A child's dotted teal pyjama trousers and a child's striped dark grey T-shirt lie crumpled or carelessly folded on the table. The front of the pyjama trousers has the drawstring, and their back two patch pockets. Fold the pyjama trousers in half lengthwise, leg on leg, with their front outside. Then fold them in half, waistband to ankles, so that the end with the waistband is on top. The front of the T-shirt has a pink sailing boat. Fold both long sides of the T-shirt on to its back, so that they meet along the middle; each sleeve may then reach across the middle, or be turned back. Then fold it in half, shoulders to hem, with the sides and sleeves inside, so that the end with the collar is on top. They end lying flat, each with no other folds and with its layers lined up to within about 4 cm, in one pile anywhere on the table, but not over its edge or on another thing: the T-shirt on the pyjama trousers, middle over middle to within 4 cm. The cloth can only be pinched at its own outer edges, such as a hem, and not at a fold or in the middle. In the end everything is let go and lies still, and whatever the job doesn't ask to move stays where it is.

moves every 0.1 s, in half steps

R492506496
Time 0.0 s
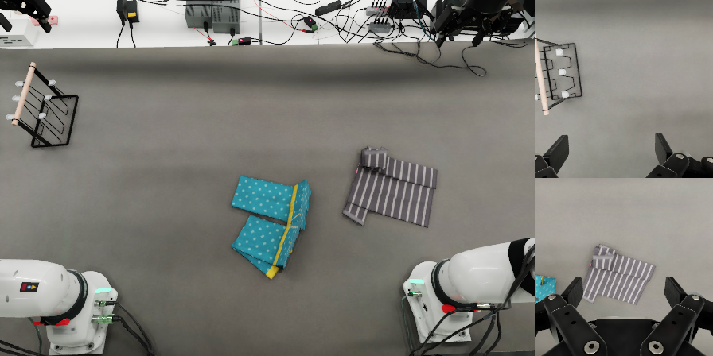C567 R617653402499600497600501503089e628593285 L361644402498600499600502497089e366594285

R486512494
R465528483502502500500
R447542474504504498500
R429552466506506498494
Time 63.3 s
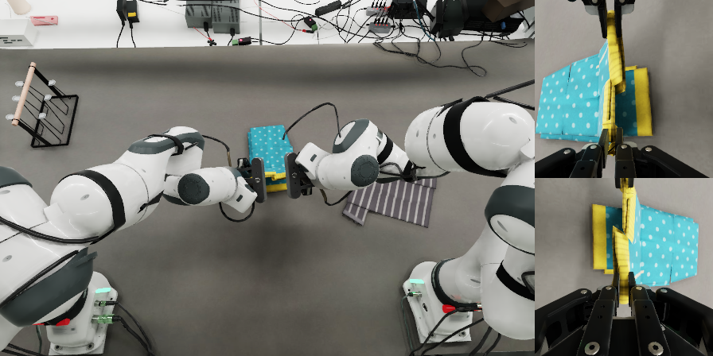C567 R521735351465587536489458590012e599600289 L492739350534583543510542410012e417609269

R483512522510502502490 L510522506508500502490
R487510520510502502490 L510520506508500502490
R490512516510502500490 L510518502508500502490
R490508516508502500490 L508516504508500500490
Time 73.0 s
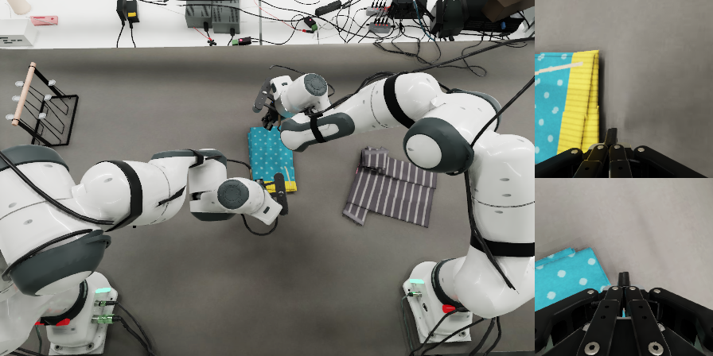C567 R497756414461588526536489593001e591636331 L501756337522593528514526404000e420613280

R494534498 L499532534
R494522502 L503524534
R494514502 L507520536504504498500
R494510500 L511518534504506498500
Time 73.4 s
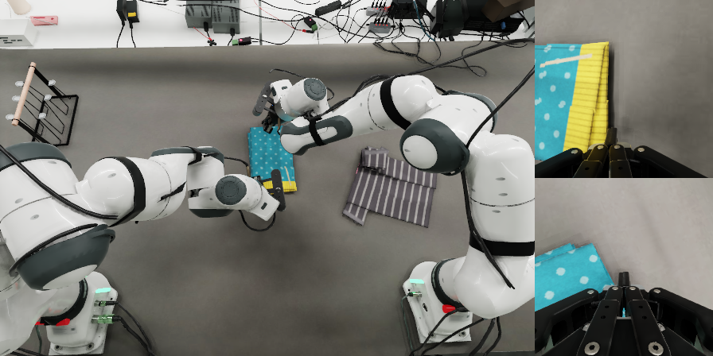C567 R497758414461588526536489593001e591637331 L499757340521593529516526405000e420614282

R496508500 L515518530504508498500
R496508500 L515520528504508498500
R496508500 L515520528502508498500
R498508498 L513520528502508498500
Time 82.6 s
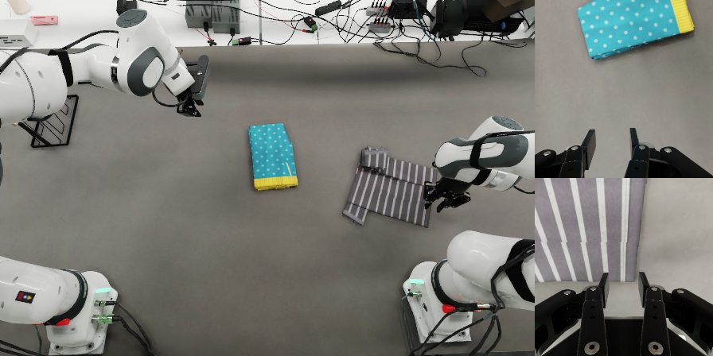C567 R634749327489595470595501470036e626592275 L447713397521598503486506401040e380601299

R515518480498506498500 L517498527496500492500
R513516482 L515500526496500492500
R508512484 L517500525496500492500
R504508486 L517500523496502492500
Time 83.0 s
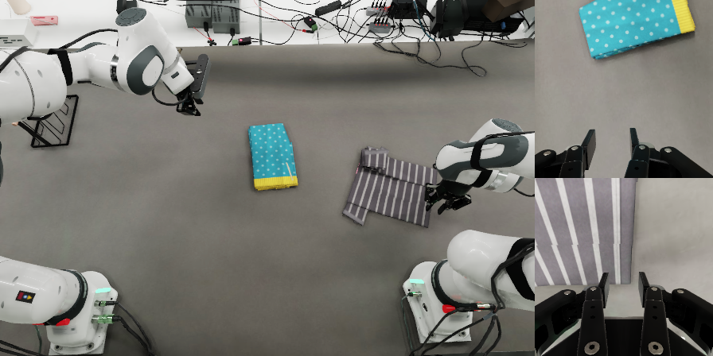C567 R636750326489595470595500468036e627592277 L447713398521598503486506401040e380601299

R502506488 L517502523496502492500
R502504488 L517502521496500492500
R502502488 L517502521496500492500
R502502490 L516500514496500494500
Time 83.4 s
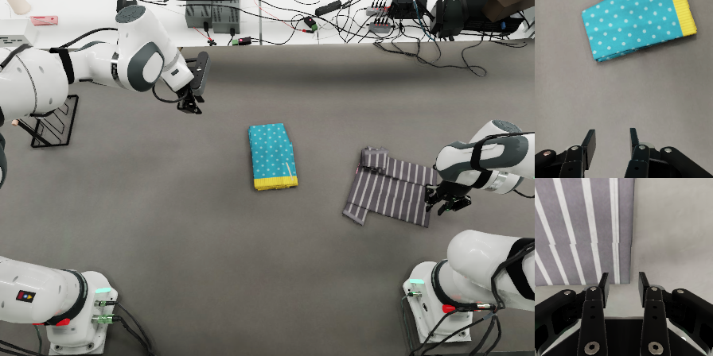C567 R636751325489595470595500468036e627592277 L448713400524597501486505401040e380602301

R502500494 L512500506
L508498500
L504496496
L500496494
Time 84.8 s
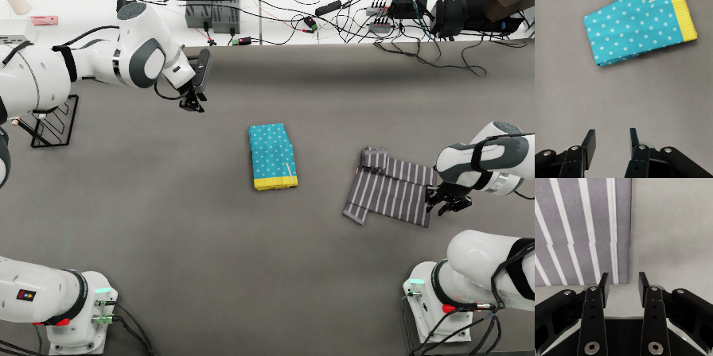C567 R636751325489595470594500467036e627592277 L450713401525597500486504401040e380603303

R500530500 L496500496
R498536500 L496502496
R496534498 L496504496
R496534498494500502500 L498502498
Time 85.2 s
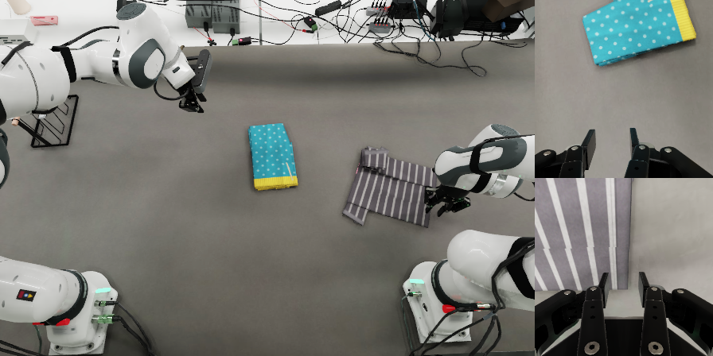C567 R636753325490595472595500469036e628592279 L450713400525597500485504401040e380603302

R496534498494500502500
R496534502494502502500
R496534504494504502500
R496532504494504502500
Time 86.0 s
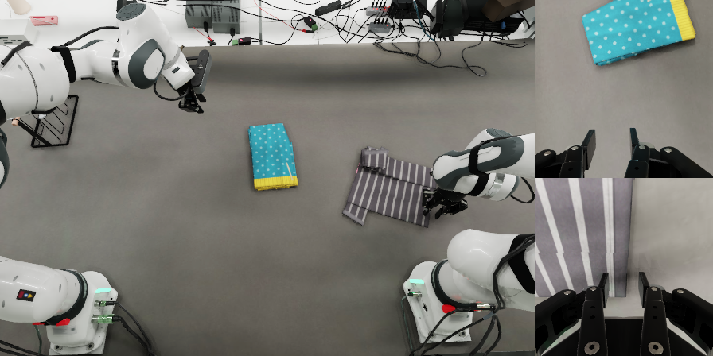C567 R637758324490595471595501470036e631593285 L449713400525597500486504401040e380603302

R494516506496506500464
R494514506496504500465
R494514506496504502482
R496512504496502502489
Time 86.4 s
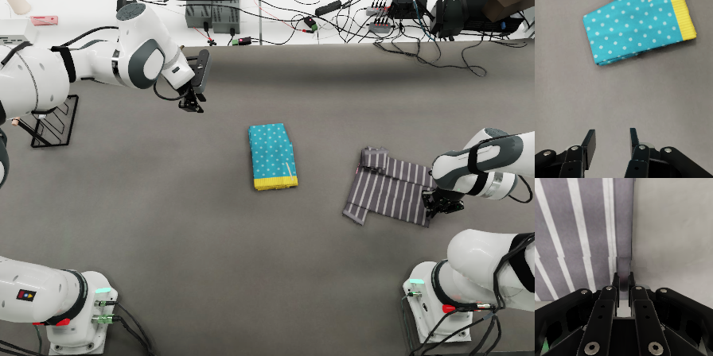C567 R636759325490595470595500468011e632594287 L449713400525597500486504401040e380603302

R498508502498502502489
R500504500498500500489
R498502496
R498502496
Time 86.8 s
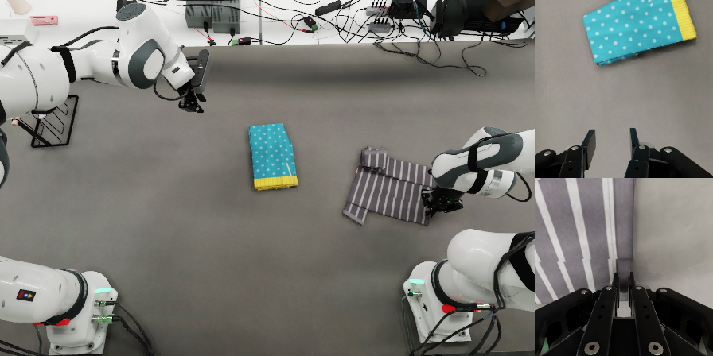C567 R636759326490595469595500468011e633594289 L449713400525597500486504401040e380603302

R498502496
R498502496
R498502494
R498502494
R498502494
R498502494
R498502494
R498502494
R498502494
R498502494
R498502494
R498502494
R498502494
R498502494
R498502494
R494496498
R492488500
R486468506496496500490
R480448511494494500490
R469416521490492500490
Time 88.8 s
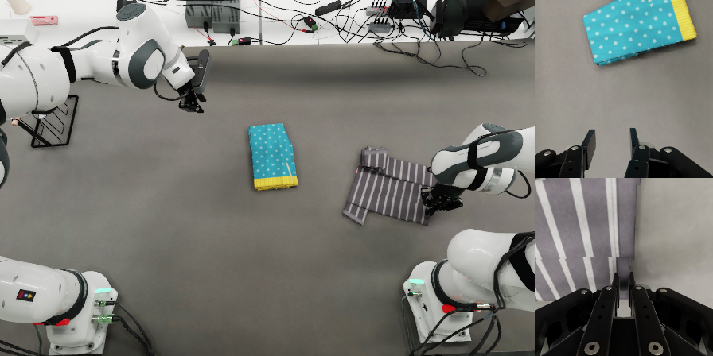C567 R635757327490594466595500470011e632594288 L449713400525597500486504401040e380603302

R463390529490490498490
R461368535492490498490
R459356537492490498490
R465354533492490500490
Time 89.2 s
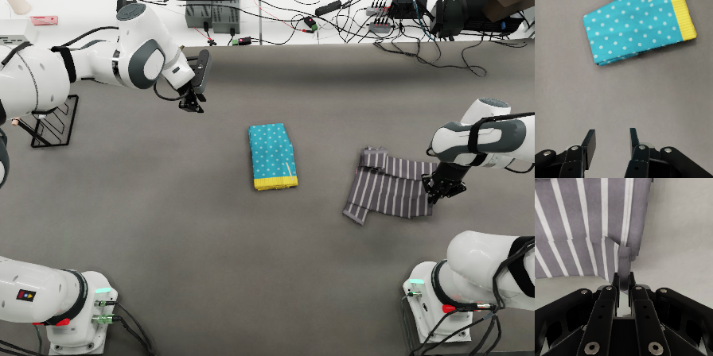C567 R633742333493591459597496475011e627592280 L449713400525597500486504401040e380603302

R471356531492490502490
R481358531492490504490
R489360532490488504490
R499362532490486504490
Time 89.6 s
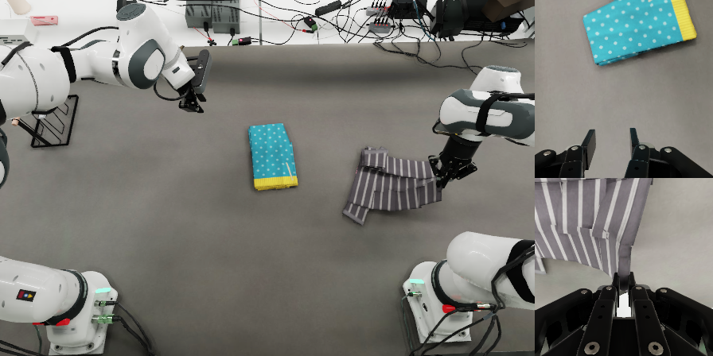C567 R632724339495589454597494478011e625592274 L449713400525597500486504401040e380603302

R507362532488484506490
R513362532488482506490
R515362532488482508490
R515364534488482508490
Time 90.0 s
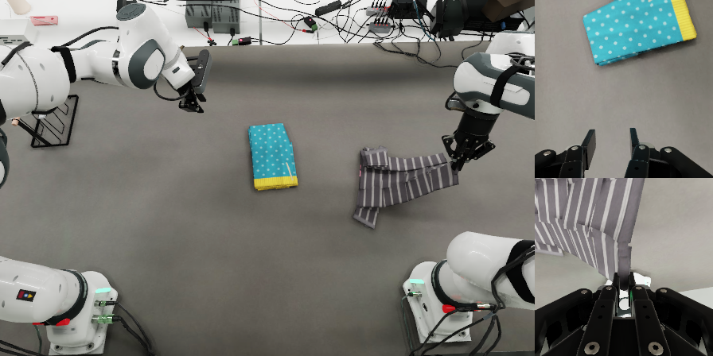C567 R636705345499586449598492483011e625592274 L449713400525597500486504401040e380603302

R515366534486482510490
R519370535486482510490
R523374535484482512490
R533378531486484512490
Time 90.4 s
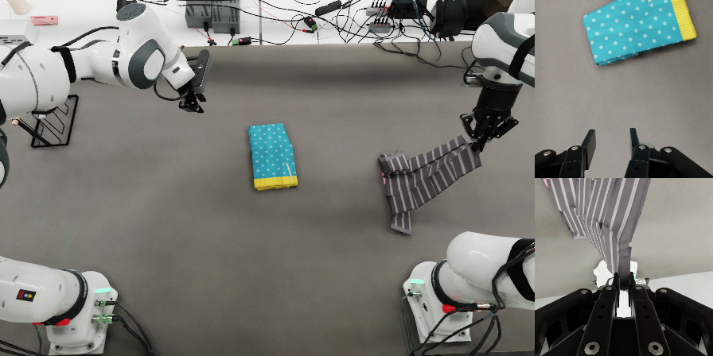C567 R640689349501583444599491488011e626592277 L449713400525597500486504401040e380603302

R541380527486484512490
R549382524488486512490
R553382520490486512490
R555382520490486514490
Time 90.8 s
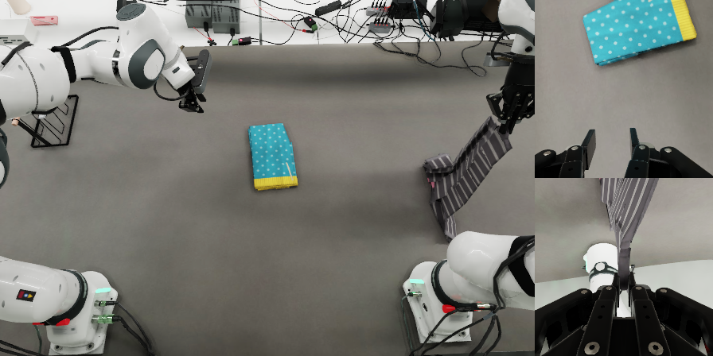C567 R651672354503579439599491492011e630593283 L449713400525597500486504401040e380603302

R555382518492486514490
R555382518492486514490
R555382520492488512490
R555380520490488512490
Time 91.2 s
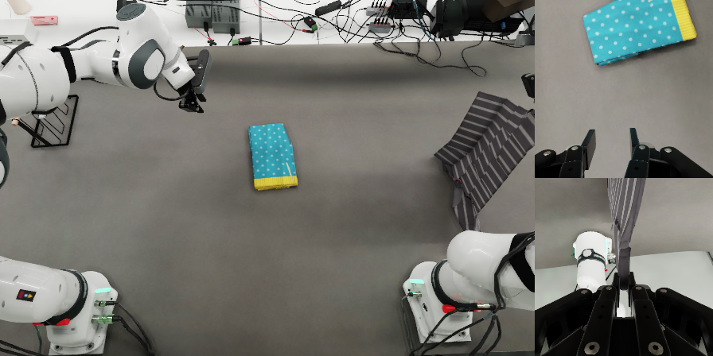C567 R663657356504577436599491495011e634594289 L449713400525597500486504401040e380603302

R555380522490486514490
R553384522492486514490
R551386524492486514490
R539398521494488514490
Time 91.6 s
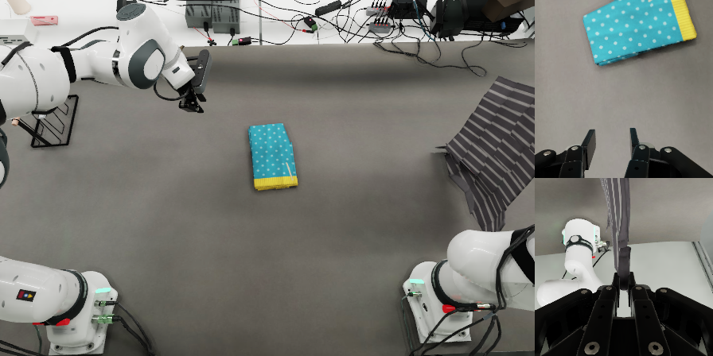C567 R675642359505574433600491498011e639598298 L449713400525597500486504401040e380603302

R531410519494488514490
R516430514496490514490
R504446512498490514490
R492460506500490514490
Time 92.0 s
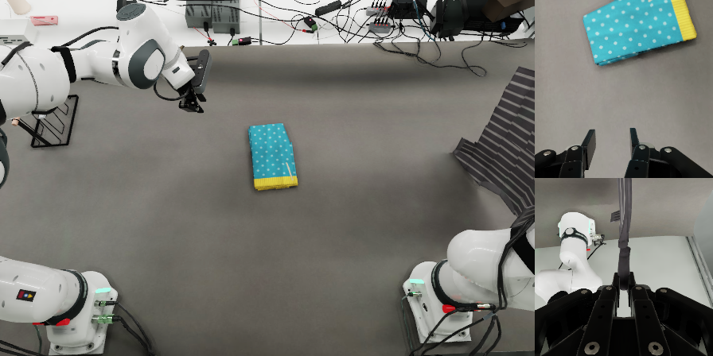C567 R681634361505573432600492498011e643602306 L449713400525597500486504401040e380603302

R484470502500490512490
R478474495500490512490
R476476493500488512490
R476476491498488512490
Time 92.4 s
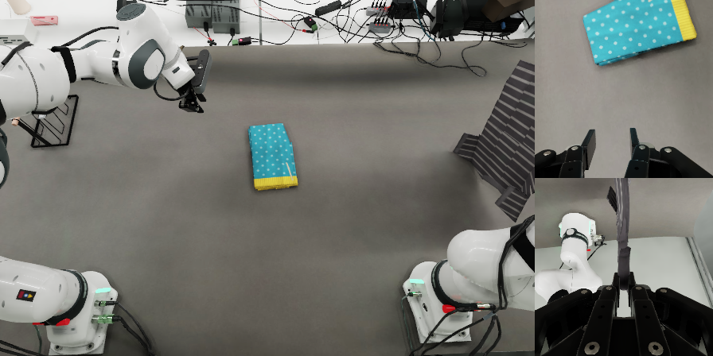C567 R681633362504573432600493498011e644603308 L449713400525597500486504401040e380603302

R474478491498488512490
R478480493500490508490
R482488497500494506490
R490494498
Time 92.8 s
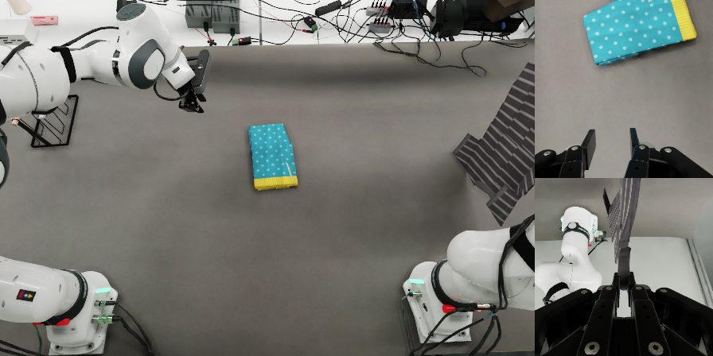C567 R679631362504573431600497503011e643603308 L449713400525597500486504401040e380603302

R496498496
R500500496
R500502496
hold
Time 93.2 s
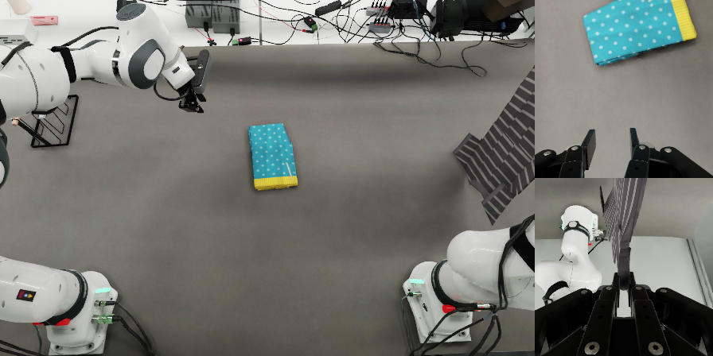C567 R679630361504573431600497503011e643603309 L449713400525597500486504401040e380603302

hold
hold
R496502498
R496502498
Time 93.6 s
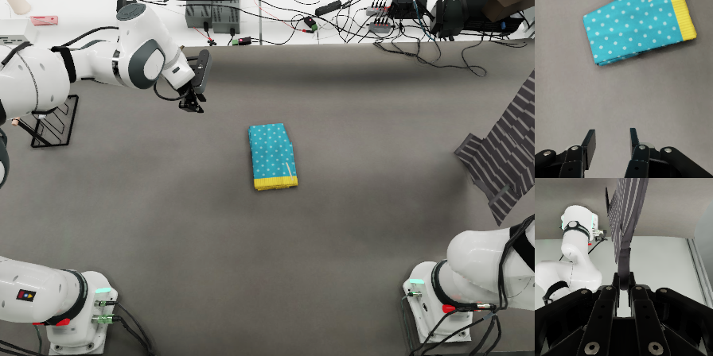C567 R679630361504573431600497503011e643603308 L449713400525597500486504401040e380603302

R496502498
hold
hold
hold
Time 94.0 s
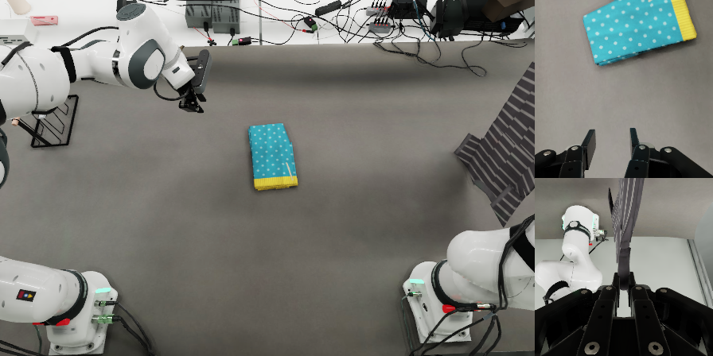C567 R678630361504573431600498503011e643603308 L449713400525597500486504401040e380603302

hold
hold
hold
hold
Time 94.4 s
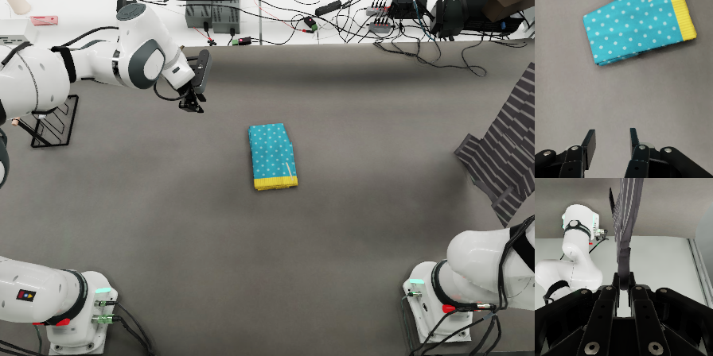C567 R678630361503572431600498503011e643603308 L449713400525597500486504401040e380603302

hold
hold
R502502504
R502502504
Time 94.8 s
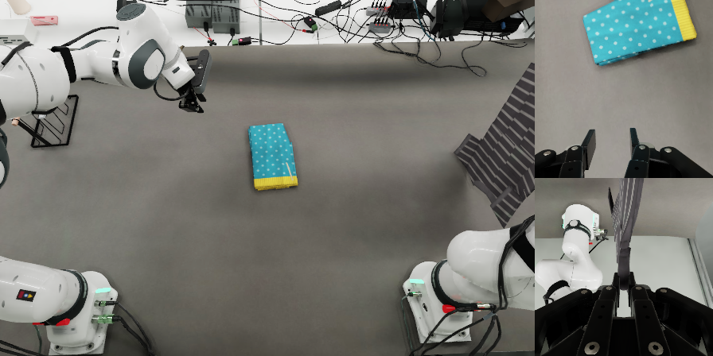C567 R678630361504572431600498503011e643603308 L449713400525597500486504401040e380603302

hold
hold
hold
hold
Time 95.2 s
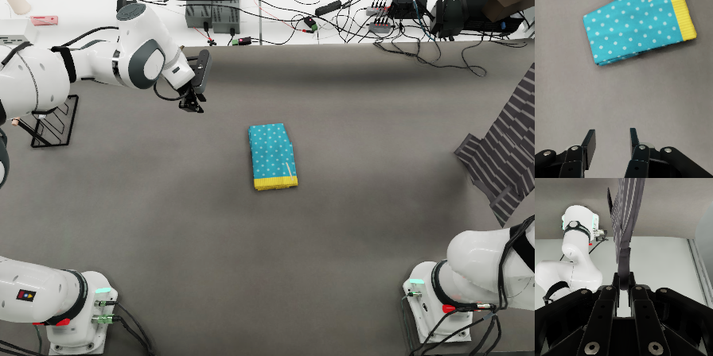C567 R678630361504573431600498503011e643603308 L449713400525597500486504401040e380603302

hold
hold
hold
hold
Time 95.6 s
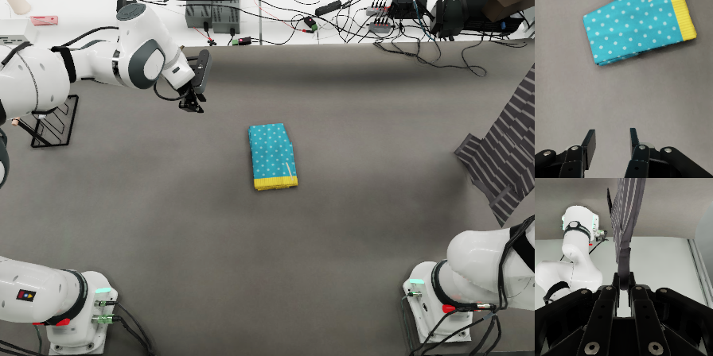C567 R678631361504573431600498503011e643603308 L449713400525597500486504401040e380603302

hold
hold
hold
hold
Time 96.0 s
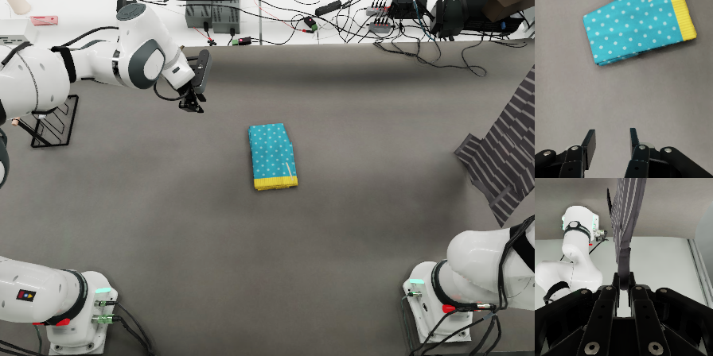C567 R678631361504573431600498503011e643603308 L449713400525597500486504401040e380603302

hold
hold
hold
hold
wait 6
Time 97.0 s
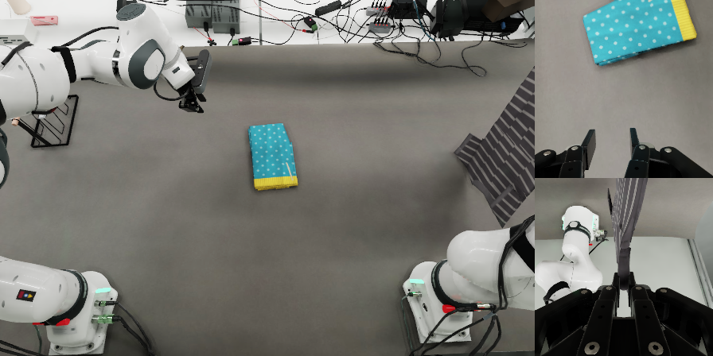C567 R678631361504573431600498503011e643603308 L449713400525597500486504401040e380603302

hold
hold
hold
hold
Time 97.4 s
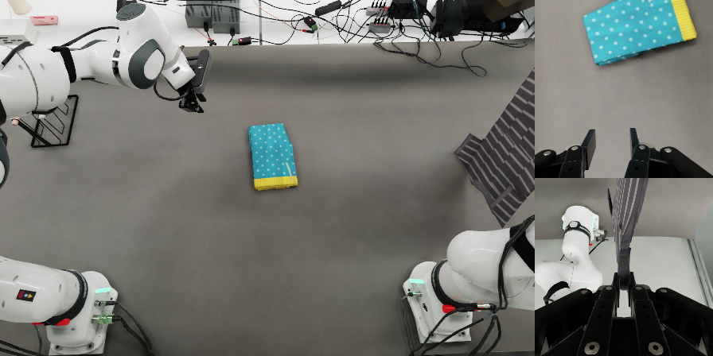C567 R678631361504573431600498503011e643603308 L450713400525597500486504401040e380603302

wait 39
R492498500
R486496500
R468492499
R450490498
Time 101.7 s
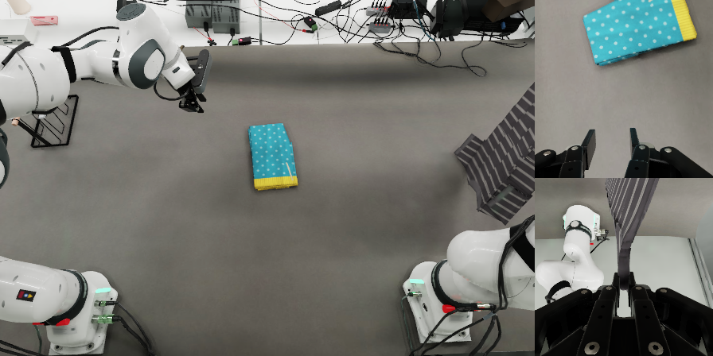C567 R676630361503572431600498502011e642603308 L450713400525597500486504401040e380603302

R428486498500498502490
R410482495
R426482494
R424480492
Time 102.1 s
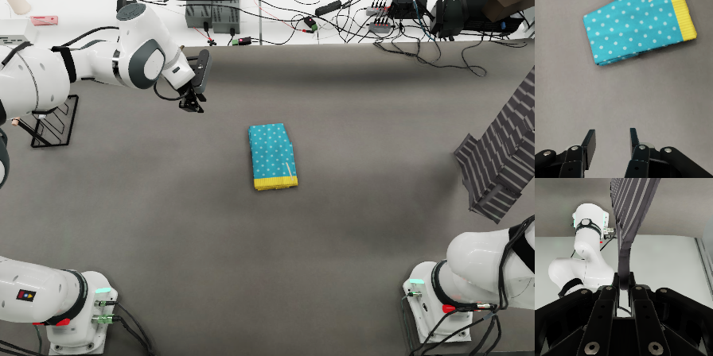C567 R665628362503572431600499503011e640602308 L450713400525597500486504401040e380603302

R420482490500500502490
R420484490
R414486491
R410488493
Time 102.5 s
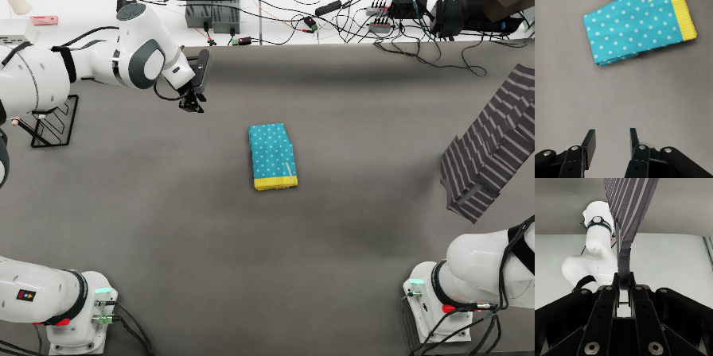C567 R653627361502572430600500503011e637602308 L450713400525597500486504401040e380603302

R414490493
R412492493
R408494493
R416496493
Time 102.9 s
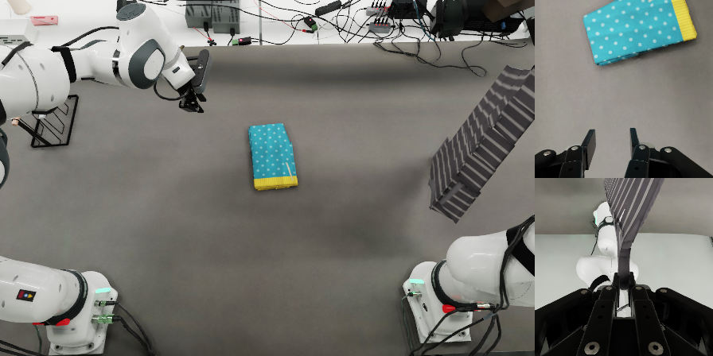C567 R640626362502572430600500503011e634601307 L450713400525597500486504401040e380603302

R412498493
R410500493
R416502493
R418508494
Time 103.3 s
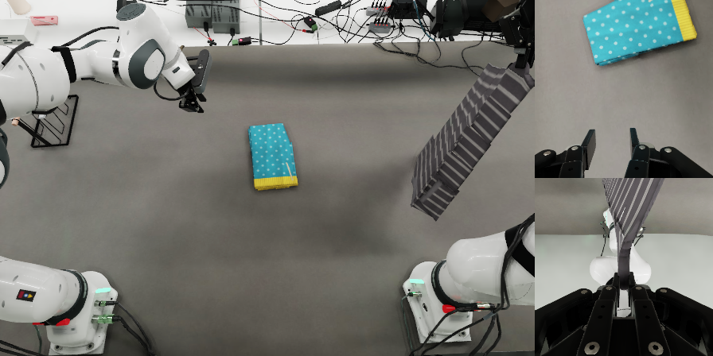C567 R627626362502572430600500503011e631601308 L450713400525597500486504401040e380603302

R418516496
R436530498
R452544501
R488560502502502502490
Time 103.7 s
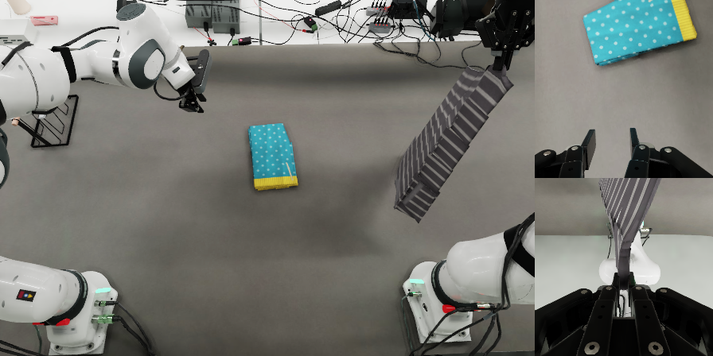C567 R618628362503572430600500504011e629601307 L450713400525597500486504401040e380603302

R512570498504502502490
R540576493506502502490
R560576486508500502490
R557558480506498502490
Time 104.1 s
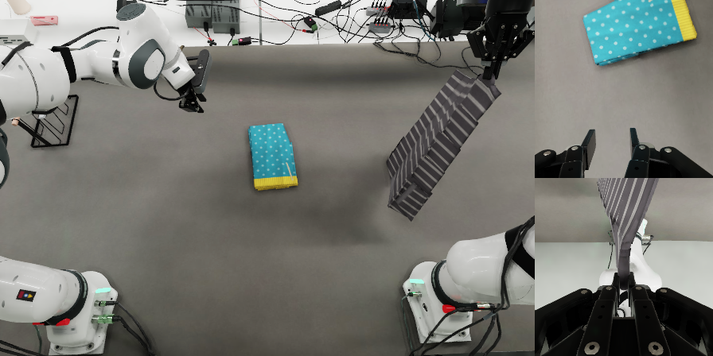C567 R620637365501572431600500502011e630600305 L450713400525597500486504401040e380603302

R567558476508496500490
R573562476512496498490
R571560478512494498490
R579562474514494498490
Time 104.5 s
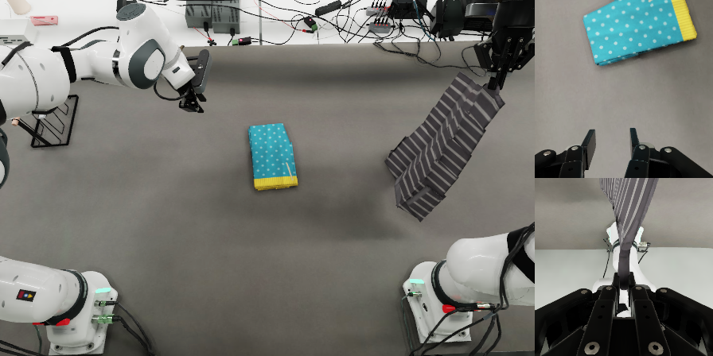C567 R627645364499574433600501500011e631598300 L450713400525597500486504401040e380603302

R583564473514494498490
R585564473516492498490
R589566469516492498490
R591566467518492499490
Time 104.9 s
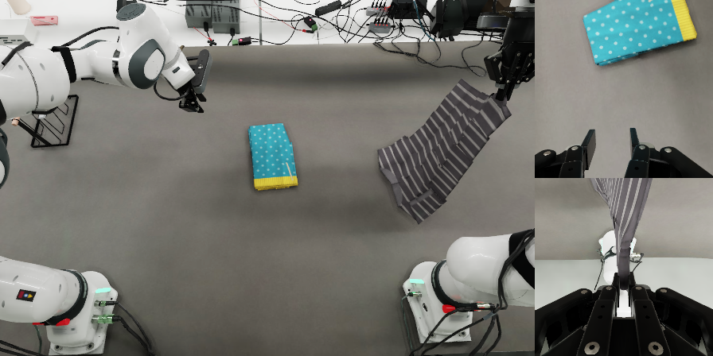C567 R638655363499578437600501499011e632595293 L450713400525597500486504401040e380603302

R593568465520492499490
R573550468516492498490
R573550466516492498490
R577552468518492499490
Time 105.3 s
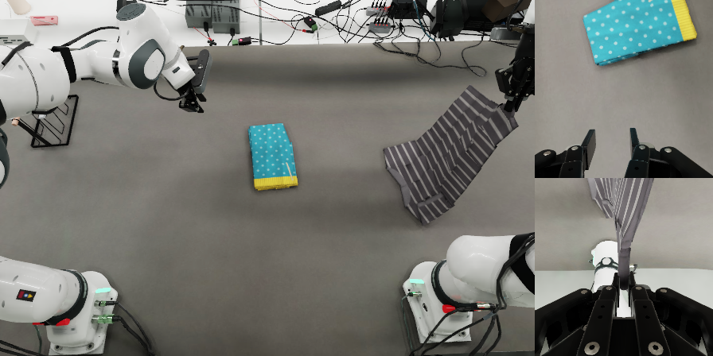C567 R648662362498582443600501499011e632594287 L450713400525597500486504401040e380603302

R587560469520490499490
R575548468516490498490
R577550466516490498490
R577552470516490496490
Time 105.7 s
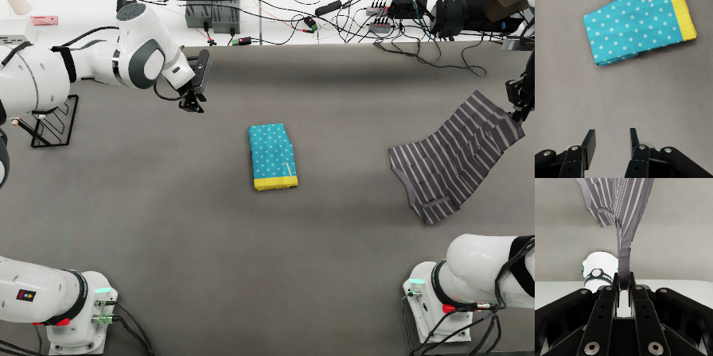C567 R658670360498586449600502499011e632593283 L450713400525597500486504401040e380603302

R585560471518490497490
R571548472514490496490
R571550470514490498490
R573552472514490498490
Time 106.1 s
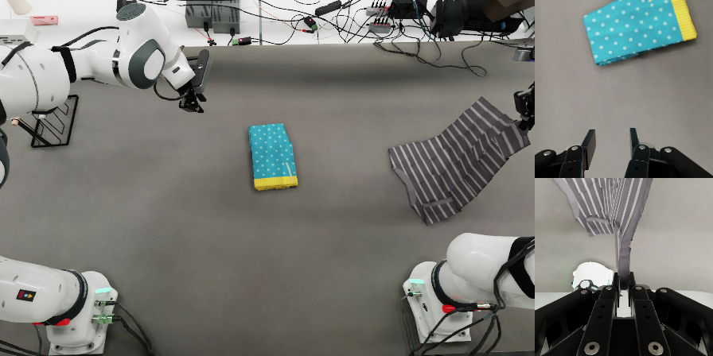C567 R666677359498588453600501499011e632592280 L450713400525597500486504401040e380603302

R581560474514490498490
R569548474512490496490
R569550474510490496490
R571554478510490496490
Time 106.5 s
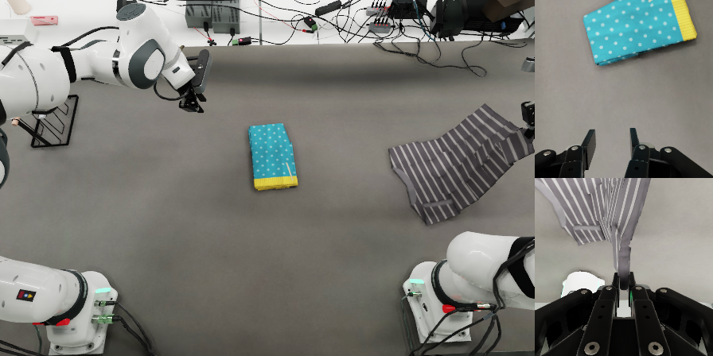C567 R676685357498591458600501498011e634592279 L450713400525597500486504401040e380603302

R577562480510490496490
R565550480508490498490
R567556482506490498490
R570562486506488498490
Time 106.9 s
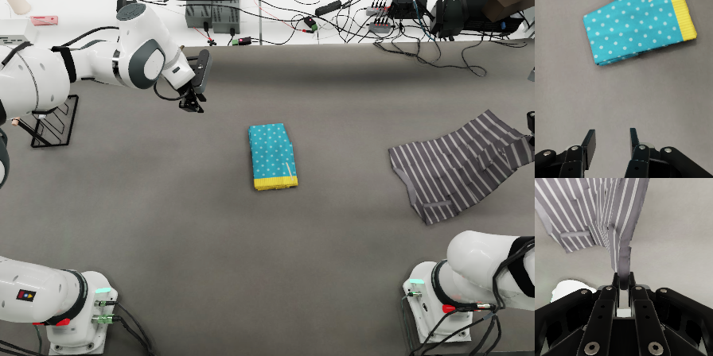C567 R684693356498592462600501498011e635592280 L450713400525597500486504401040e380603302

R580570488506488498490
R566560488504490498490
R568562488502490498490
R570564490504490498490
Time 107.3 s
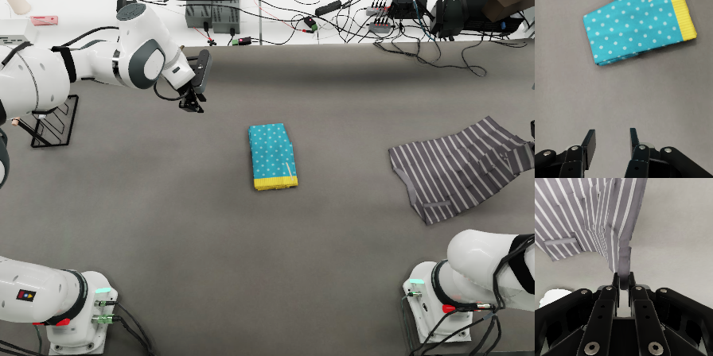C567 R692701355498593463600501498011e638593282 L449713400525597500486504401040e380603302

R578570490504488498490
R566558488504488498490
R566560488502488498490
R568564490502488498490
